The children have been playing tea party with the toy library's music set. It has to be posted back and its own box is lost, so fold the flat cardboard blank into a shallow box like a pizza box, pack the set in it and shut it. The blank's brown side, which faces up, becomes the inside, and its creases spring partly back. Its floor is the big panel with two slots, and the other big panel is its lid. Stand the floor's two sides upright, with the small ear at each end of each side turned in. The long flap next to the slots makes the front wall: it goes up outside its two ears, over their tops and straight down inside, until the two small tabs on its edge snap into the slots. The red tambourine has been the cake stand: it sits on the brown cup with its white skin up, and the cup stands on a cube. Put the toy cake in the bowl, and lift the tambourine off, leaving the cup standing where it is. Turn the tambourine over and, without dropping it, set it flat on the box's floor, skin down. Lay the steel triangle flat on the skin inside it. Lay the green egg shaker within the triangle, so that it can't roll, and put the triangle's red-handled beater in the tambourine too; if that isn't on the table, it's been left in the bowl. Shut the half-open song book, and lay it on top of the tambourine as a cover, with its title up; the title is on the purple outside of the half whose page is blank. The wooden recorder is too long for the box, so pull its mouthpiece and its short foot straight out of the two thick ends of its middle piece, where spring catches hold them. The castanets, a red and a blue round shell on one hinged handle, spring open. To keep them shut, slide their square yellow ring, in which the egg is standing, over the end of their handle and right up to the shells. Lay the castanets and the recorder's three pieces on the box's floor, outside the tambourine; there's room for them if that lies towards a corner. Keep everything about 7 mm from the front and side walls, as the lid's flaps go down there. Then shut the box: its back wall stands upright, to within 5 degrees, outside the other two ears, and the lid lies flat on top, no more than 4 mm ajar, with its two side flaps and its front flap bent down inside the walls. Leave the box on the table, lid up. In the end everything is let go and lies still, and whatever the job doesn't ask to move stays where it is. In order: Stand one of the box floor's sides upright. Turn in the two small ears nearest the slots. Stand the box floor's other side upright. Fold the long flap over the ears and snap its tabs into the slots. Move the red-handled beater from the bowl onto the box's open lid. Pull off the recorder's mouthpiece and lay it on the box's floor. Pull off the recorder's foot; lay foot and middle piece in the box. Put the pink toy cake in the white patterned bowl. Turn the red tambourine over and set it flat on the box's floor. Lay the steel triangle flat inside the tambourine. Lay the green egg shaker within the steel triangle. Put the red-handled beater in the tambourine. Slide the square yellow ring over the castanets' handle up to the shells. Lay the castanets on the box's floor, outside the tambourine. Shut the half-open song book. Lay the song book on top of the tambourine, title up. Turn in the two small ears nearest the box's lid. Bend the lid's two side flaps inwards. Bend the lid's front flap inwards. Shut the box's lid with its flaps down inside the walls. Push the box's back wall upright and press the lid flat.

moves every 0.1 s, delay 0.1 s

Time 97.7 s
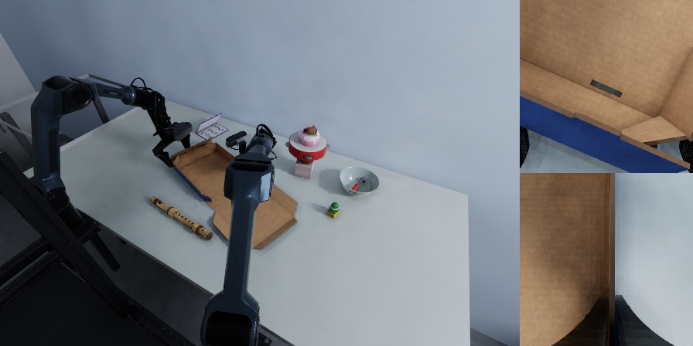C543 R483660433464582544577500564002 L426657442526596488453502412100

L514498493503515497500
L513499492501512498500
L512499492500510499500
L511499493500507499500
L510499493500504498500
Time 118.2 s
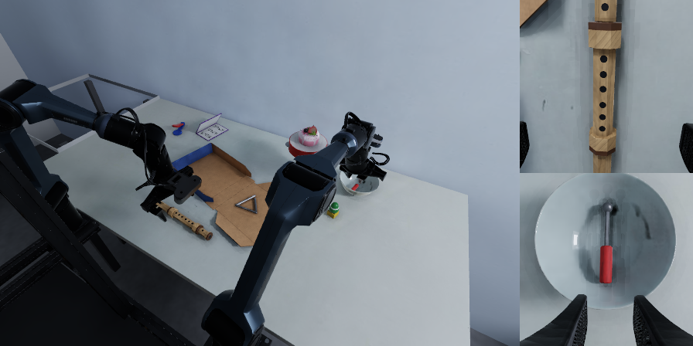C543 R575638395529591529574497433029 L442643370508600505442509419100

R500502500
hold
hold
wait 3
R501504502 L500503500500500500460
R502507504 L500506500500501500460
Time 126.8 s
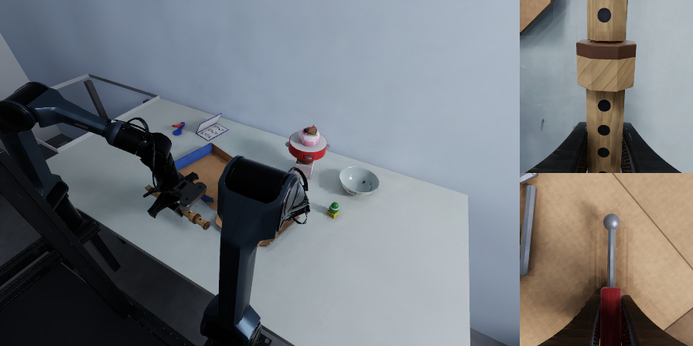C543 R513662376491589545599505510012 L445650371509599505442509419020

R498501501
R497500501
R497500501
R498500501
R498500501
hold
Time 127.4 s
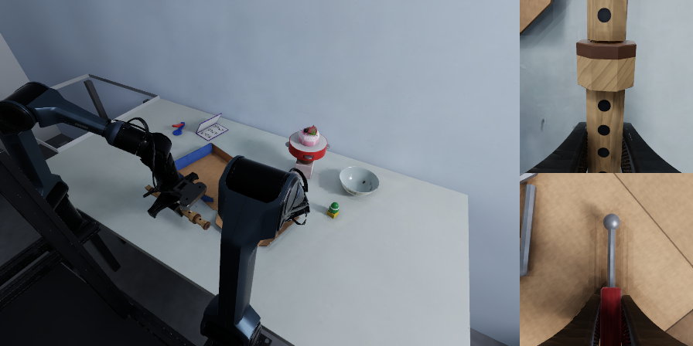C543 R513662376491589545599506510012 L445650371509599505442509419020

hold
hold
hold
hold
R500500500500500500514 L495498502499497499490
R500500500500500500512 L490497505499494498490
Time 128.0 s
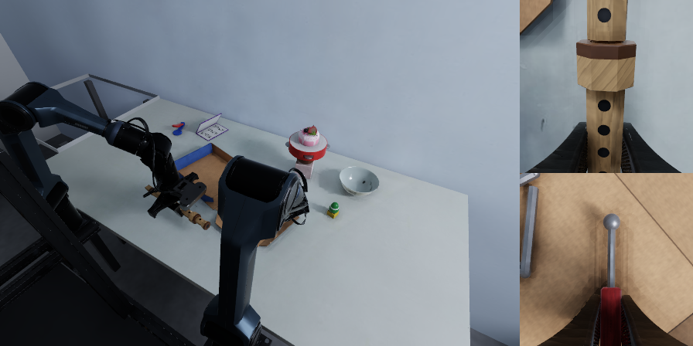C543 R513662376490589545599506510013 L445649371510599504442509419020

R500499500500500500509 L478494509497488497490
R500498500 L467493514495482497490
R500490501 L461493515494477496490
R499482501 L460494515494476495490
R500483501 L473498509496483497490
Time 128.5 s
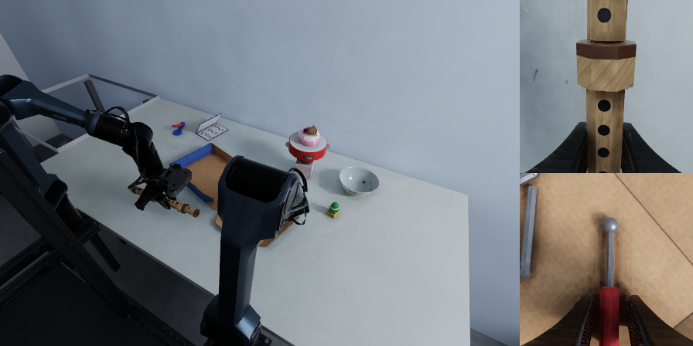C543 R513661376491589545599506509022 L432645376513599501461506408020

R496473503 L475499508496482496490
R492465504500501500500 L474500508496480496490
R482461508500505500500 L484500510495478495490
R474464509500508499500 L498500511494478496490
R474471508500509499500 L507500509495482496490
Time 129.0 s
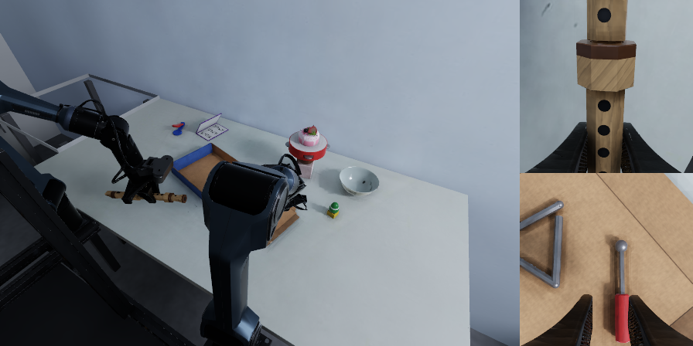C543 R507649378492589545600506505022 L424643379518598499486502401020

R473473509502510500500 L516500510495483496490
R472472511504512500500 L525499512496483495490
R471471512506513500500 L531499515495482495490
R470468513508513501500 L532500516495482495490
R471466514510512502500 L531502517495482496490
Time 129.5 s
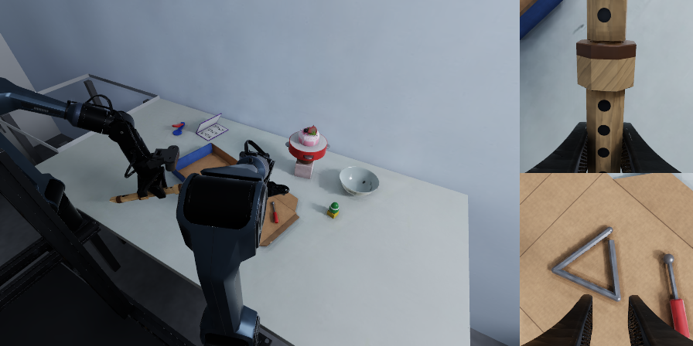C543 R494641381499588547599506491022 L432642383523597497508495400020

R471465515512511503500 L531502517495482496490
R470464514513510504500 L532502519494481496490
R470464513513510505500 L533503521494480496490
R474467511512509505500 L529503519495482496490
R479471509511507505500 L531504522494481495490
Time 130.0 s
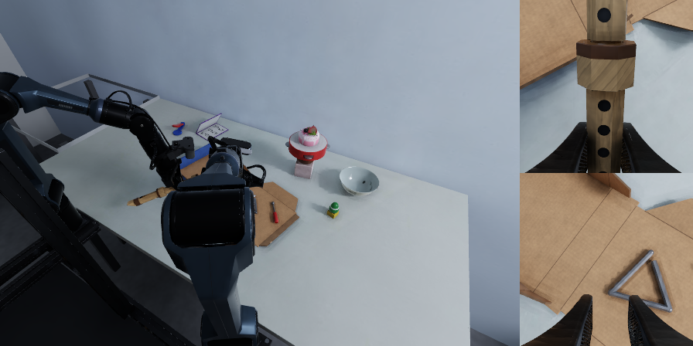C543 R481631384501582557597513479022 L444641390528596496531487406020

R484474508510505504500 L534505526493479495490
R491480507508503503500 L527504521494483496490
R496484506506502501500 L527505523494482496490
R499488506504501500500 L529506526494480495490
R501489505504500500500 L524506522495484496490
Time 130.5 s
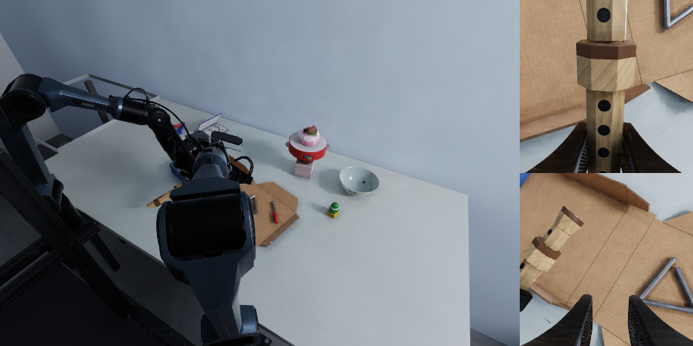C543 R476627385502579562595518475022 L455642398534594496551478417020

R501490505504500500500 L526505524494482495490
R501490504503500500500 L529504527493480495490
R500492503 L524503522495484496490
R500494503 L526498522494482496490
R501497501 L530492522492481495490
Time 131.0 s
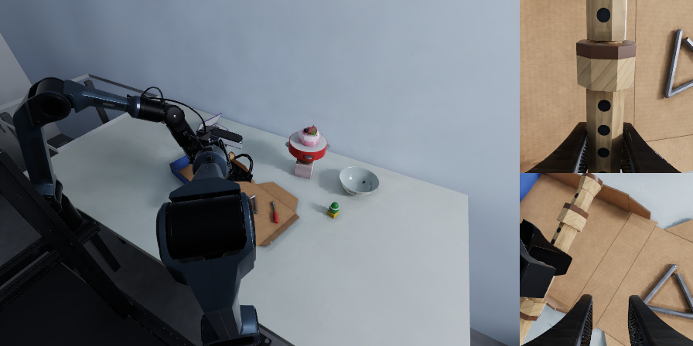C543 R476625386501577564595519475022 L465643406539592497566469432020

L524494517493484496490
L522492516493484497490
L521492514492484498490
L521493514492485498490
L518493513493486497490
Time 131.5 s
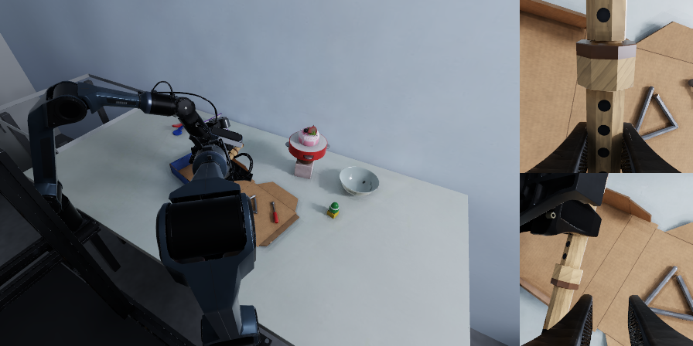C543 R476624386501577564595519475022 L476637412546589498577459452020

L515495512494488498490
L513497510494489498490
L511498509495491499490
L509499508496492499490
L507500506497494499490
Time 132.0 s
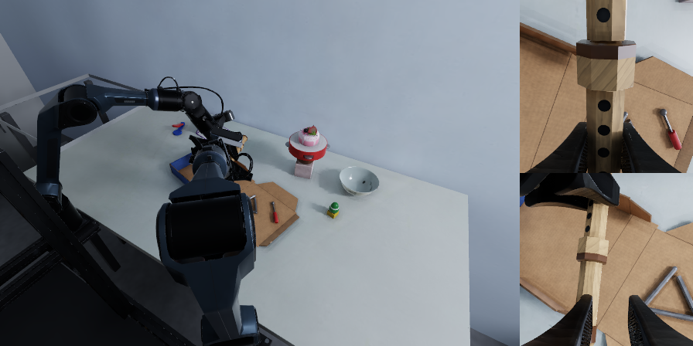C543 R476624386501577564595519476022 L481634416549587498581454465020

L506500506497494499490
L506500506497495499490
L507500507497494499490
L506501506497495500490
L504502505498496500490
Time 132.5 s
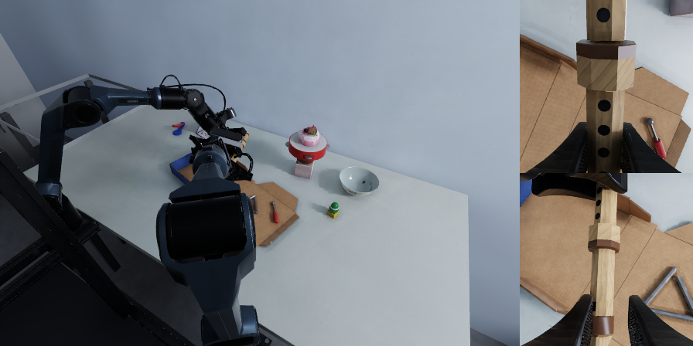C543 R476624386501577564595519476022 L484633417550586499582452471020

L501504504
L500505503
L500505503
L500505503
L500504503
L500503503
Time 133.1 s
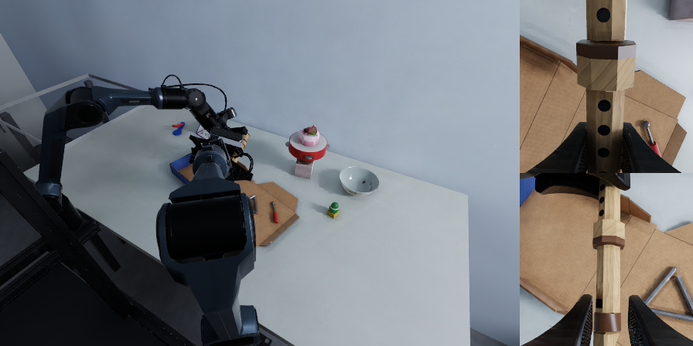C543 R476624386501577564595519475022 L484633417550587498583452473020

L500501502
hold
hold
hold
hold
hold
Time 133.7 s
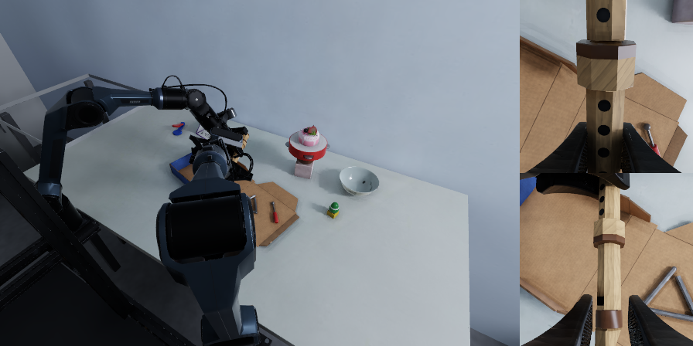C543 R476624386501577564595519475022 L484633418550587499583451473020

hold
hold
R500504503500500500523
R500507505500500500523
R501513511501500500513
R501517516
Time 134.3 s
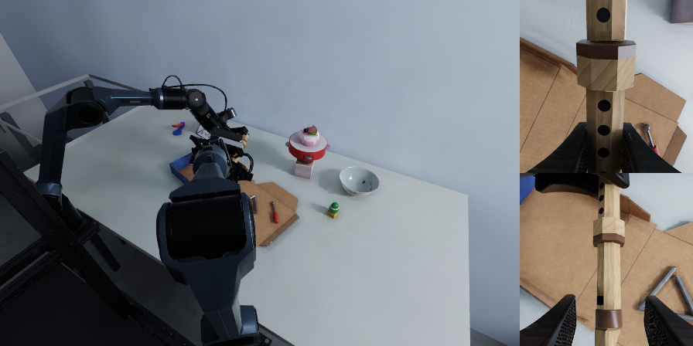C543 R477626387501577564595519475045 L484634418550587499583451473020

R501516515
R500514514
R499512512
R499510512
R499509510
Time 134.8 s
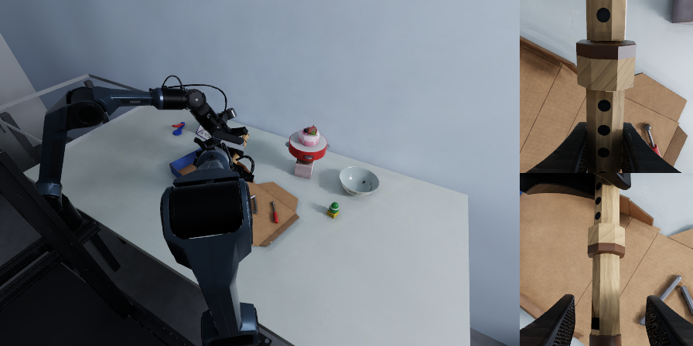C543 R477631391502577564595518476045 L484634418550587499583452473020

R499509510
R499506508
R500506508
R500507508501501500500
R499507507
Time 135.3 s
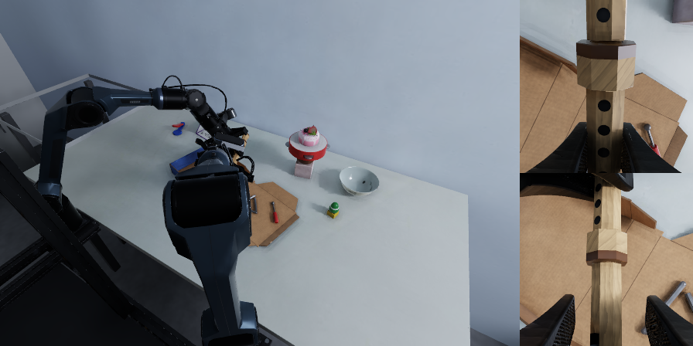C543 R477633394502577564595518476045 L484634418550587499583452473020

R499505505
R498503504
R497502503
R497502503
R497502503
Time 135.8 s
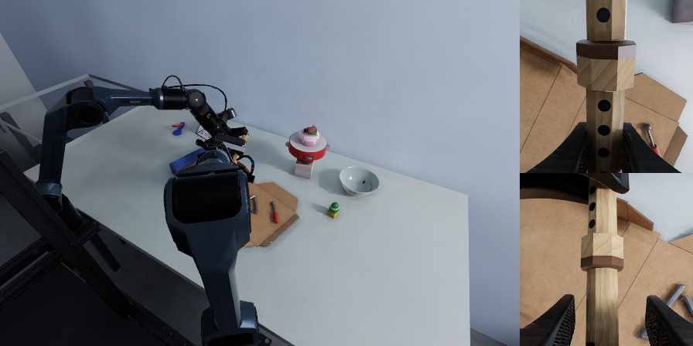C543 R478634395503577564595518474045 L484634418550587499583452473020

R497502502
R498501501
hold
hold
hold
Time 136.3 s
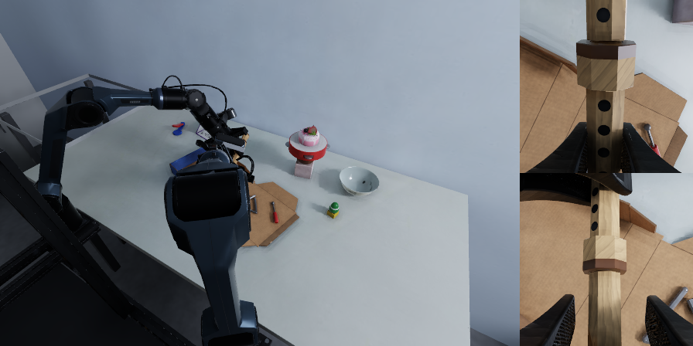C543 R478634395503576565595518475045 L484634418550587499583452473020

R500501500500500500463
R500501500500500500463 L501500500
R500500500500500500477
R501501498500500500490
R501501498500500500490
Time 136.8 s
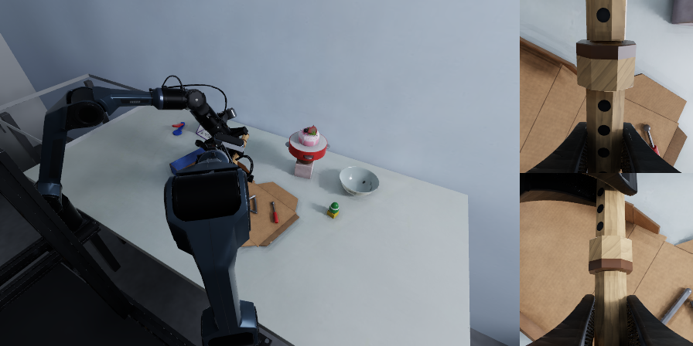C543 R477634396502576565595519475019 L484634418550587499583451473020

R501501499500500500490
R501501498 L500500500
R501502498 L500499501
R500503496499500500490 L500498504
R500504494498500500490 L501497507501499499490
R500505493497500499490 L501495511502498498490
R499506492496501499490 L501494514503498498490
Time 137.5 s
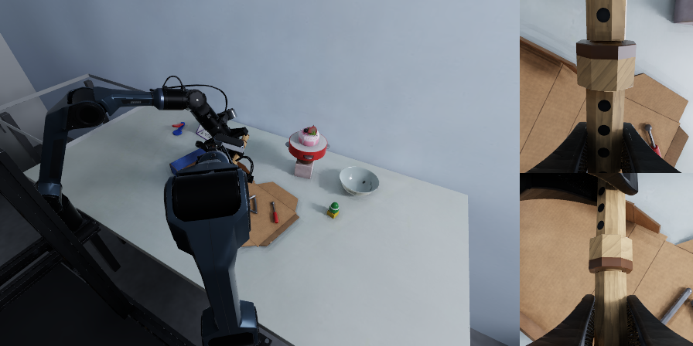C543 R477635395502576566595519476019 L484634418550587499583452473020

R499507491496501500490 L501493515503498497490
R500508490496501499490 L501492517503497497490
R500509489495500499490 L501492518503497497490
R500509489495501499490 L502491518504497497490
R501509489495501499490 L502491516504498497490
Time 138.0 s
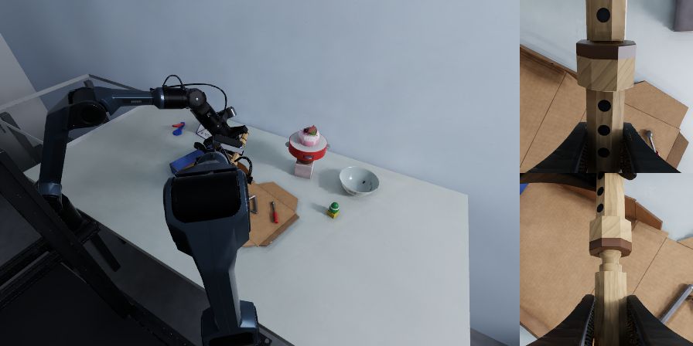C543 R476636394502577564595518476019 L484633422550586501584451474020

R500508491496501500490 L502492513503498497490
R499503496 L502495508502499498490
R499500498 L502496505
R499499498 L502497504
R498499499 L501498504
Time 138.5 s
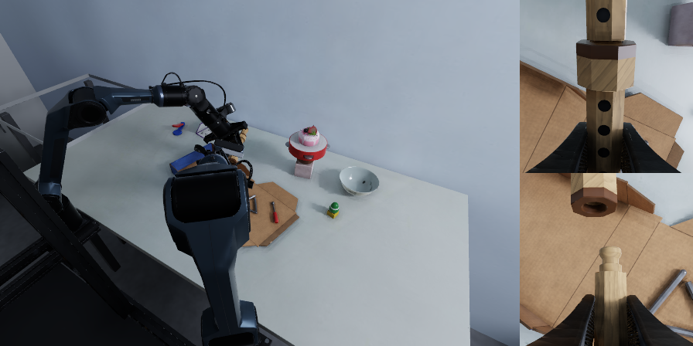C543 R477638392503579562595516475019 L484632424552585503583451475020

R499499499 L501497504
L501498503
L501498502
hold
hold
hold
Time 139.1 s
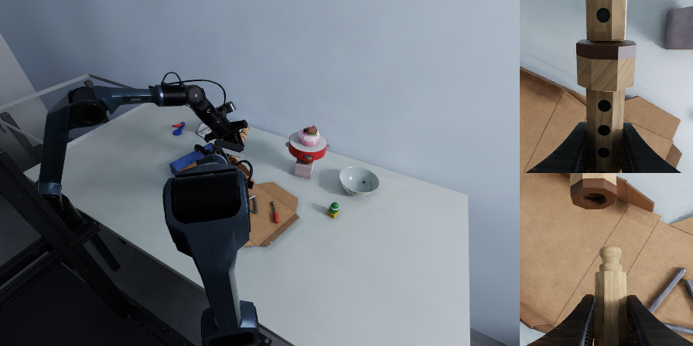C543 R477638391503579561595517474019 L485631425553585504583450474020

hold
L495498505500498500490
L490496510500497500490
L479493518500494500490
L471490524500492500490
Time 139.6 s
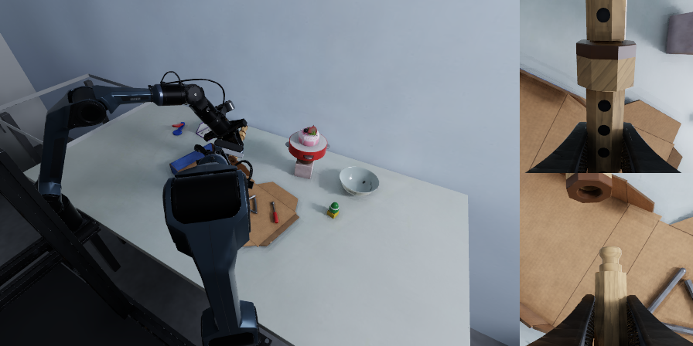C543 R477638391503579561595516474019 L483631428553585506583450476020

L470491523499492500490
R499500504499501500490 L468491522499492500490
R498501507499502500490 L466492521499492500490
R498501510498503500490 L465492520499492500490
R497504519497507500490 L464491520499492500490
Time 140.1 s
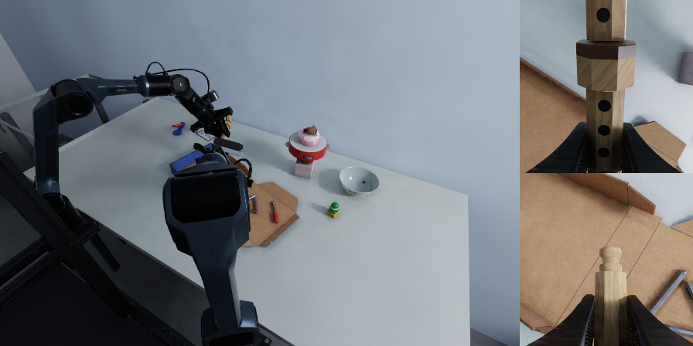C543 R476637393503579561595517473019 L469626439552585512585450486020

R497506528495509499490 L463491519499491500490
R497506532495511499490 L463492517499491500490
R497508534495513498490 L462493515498491500490
R497509534495514498490 L460493515498491500490
R498510534495515498490 L460493514498491500490
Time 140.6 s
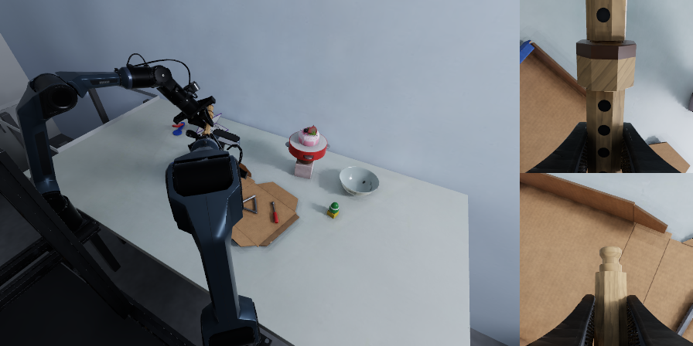C543 R474639405512583555590514459019 L454622449550585519587450497020

R499511531496516497490 L461494511498491500490
R499511527497515497490 L464496507498492500490
R500511522498514497490 L469497503498493500490
R501509518499511497490 L475498502498495499490
R501508515499511497490 L482499500498496499490
